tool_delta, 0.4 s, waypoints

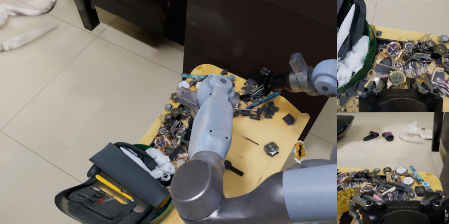R 235 1017 789, -76 57 31, 40 4 91, 103. L 48 1075 619, -24 97 10, 39 0 92, 40. Camera 1149, 0 83 56, 100 0 0

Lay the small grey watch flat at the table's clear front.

L345455465493500527460
